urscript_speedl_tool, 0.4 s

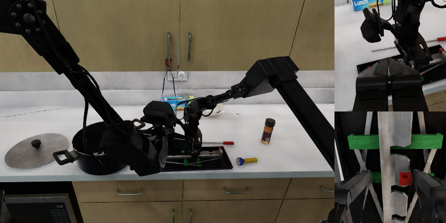R 108 557 676, 1 100 -1, -6 1 100, 48. L 9 345 514, 22 25 94, 97 1 -23, 0. Camera 591, 0 47 88, 100 0 0

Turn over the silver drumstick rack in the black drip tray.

speedl(in_tool([0.000, 0.002, 0.025, 0.00, 0.00, 0.00]), a=5) # right
rq_move(76) # right
speedl(in_tool([0.000, 0.000, 0.000, 0.00, 0.00, 0.00]), a=5) # left
rq_move(255) # left
